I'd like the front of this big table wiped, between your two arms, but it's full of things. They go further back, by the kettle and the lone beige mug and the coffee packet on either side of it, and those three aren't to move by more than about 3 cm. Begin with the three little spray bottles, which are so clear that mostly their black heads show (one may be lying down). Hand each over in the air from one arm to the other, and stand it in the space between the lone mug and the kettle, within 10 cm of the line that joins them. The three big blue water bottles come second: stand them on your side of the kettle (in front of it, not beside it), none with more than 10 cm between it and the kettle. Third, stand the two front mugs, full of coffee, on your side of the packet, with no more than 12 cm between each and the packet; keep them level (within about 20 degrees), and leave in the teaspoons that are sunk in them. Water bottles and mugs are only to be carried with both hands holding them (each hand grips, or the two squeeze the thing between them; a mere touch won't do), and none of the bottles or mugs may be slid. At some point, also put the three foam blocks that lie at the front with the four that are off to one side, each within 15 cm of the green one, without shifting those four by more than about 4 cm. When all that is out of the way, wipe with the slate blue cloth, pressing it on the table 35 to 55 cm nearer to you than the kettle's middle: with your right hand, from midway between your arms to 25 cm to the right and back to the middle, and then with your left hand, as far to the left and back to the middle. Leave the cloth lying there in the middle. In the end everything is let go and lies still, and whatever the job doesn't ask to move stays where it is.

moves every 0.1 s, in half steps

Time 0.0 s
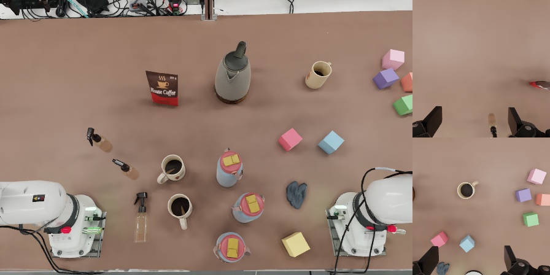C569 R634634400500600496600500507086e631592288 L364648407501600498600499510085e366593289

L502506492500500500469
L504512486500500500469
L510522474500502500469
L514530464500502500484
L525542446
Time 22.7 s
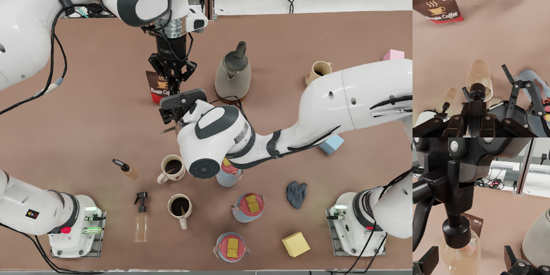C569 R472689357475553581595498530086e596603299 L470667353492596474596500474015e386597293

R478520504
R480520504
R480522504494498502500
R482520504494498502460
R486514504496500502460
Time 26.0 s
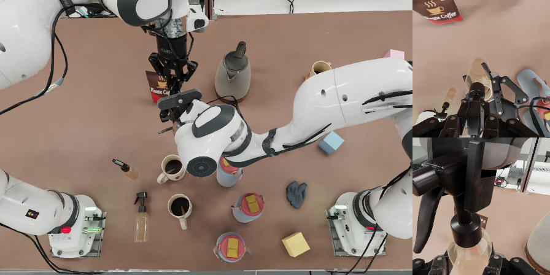C569 R469692358474554580595499531043e594605301 L470666353493596474596500473029e386597293

L498502502500498500531
L494504504500498502519
L494504504500498502507
L494502504
L494502504
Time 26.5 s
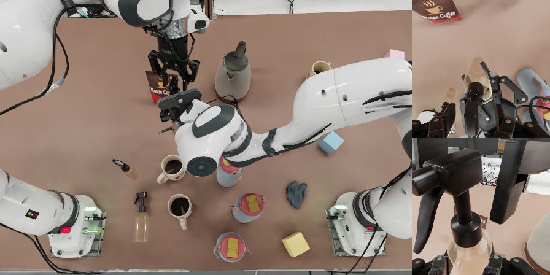C569 R469692358474554580595499531043e594605301 L471667353492596473596500473054e386597293

L494500504
L494500504
L494500504
L496500502
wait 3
L498492502
L498486504
L500468510
L502454516
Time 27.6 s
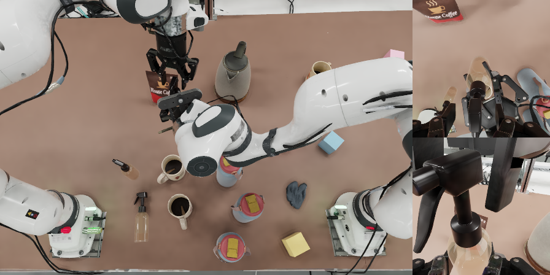C569 R469692358474554580595499531043e594605301 L470664353492596473596500474054e386597294

L498438522500504500500
L496430528500508500500
R514504502498502500490 L472464522498522500500
R526506502498504500490 L450502513496534500500
R528506502 L450524505496534500500
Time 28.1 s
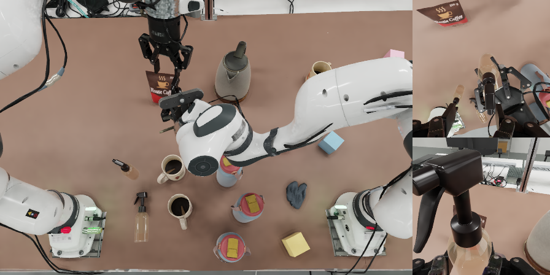C569 R471692358474554580595500531043e595605300 L465656356490596473594500466054e386597295

R536506502500506500490 L438540495496540500500
R542506500500508500490 L424548485498546500500
R534504498500506500490 L432538483500538500500
R554508503498508500490 L424540477504540500500
R572510505498512500490 L418542473506546500500
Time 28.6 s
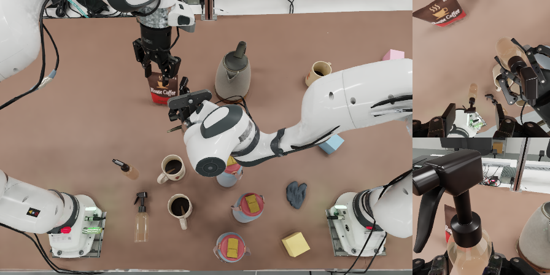C569 R477694359477554581596500527043e598602298 L456663355483594471584498446054e384596293

R562508505498510500490 L432534477506538500500
R574508507498512498490 L432536473506536500500
R580508507498514500490 L432538473506538500500
R580510507498514500490 L434538475506538498500
R588510509500516500490 L432542471506540498500
